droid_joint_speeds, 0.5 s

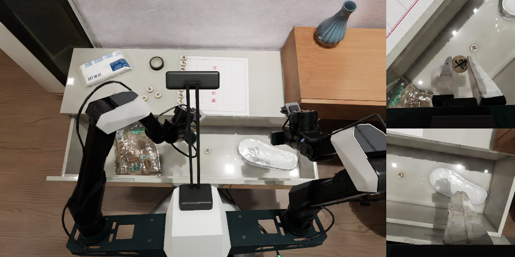R joints 6 61 -10 -23 -4 -3, 236 -318 371, 48 4 -88, 9 -100 0, 0. L joints -52 116 -51 -30 21 15, 282 0 281, 33 -38 -86, -75 -66 0, 23. Camera -27 -2 1230, 32 0 -95, -4 -100 -1

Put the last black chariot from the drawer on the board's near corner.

[0.00, 0.00, 0.00, 0.00, 0.00, 0.00, 1.00, 0.09, -0.21, -0.26, 0.40, 0.19, -0.36, 0.87]
